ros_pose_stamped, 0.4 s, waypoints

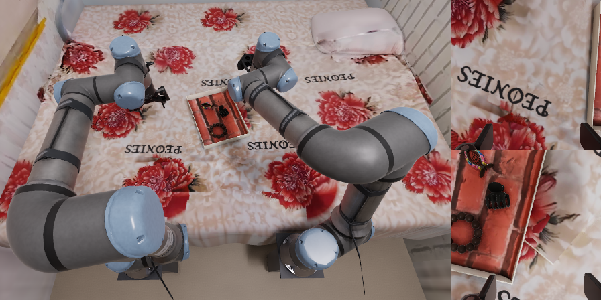R 627 -145 197, 12 7 -99, 55 -84 0, 88. L 504 261 268, 9 3 -100, 37 -93 0, 87. Camera -85 -23 999, 49 0 -87, -1 -100 -1
right_pose: {position: {x: 0.6270, y: -0.1449, z: 0.1967}, orientation: {x: -0.956, y: -0.284, z: -0.067, w: 0.019}}
right_gripper: {position: 0.0876}
left_pose: {position: {x: 0.5044, y: 0.2606, z: 0.2680}, orientation: {x: -0.981, y: -0.188, z: -0.049, w: 0.008}}
left_gripper: {position: 0.0872}

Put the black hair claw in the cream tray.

right_pose: {position: {x: 0.6239, y: -0.1489, z: 0.1986}, orientation: {x: -0.956, y: -0.284, z: -0.065, w: 0.019}}
right_gripper: {position: 0.0875}
left_pose: {position: {x: 0.5044, y: 0.2605, z: 0.2679}, orientation: {x: -0.981, y: -0.188, z: -0.048, w: 0.008}}
left_gripper: {position: 0.0876}
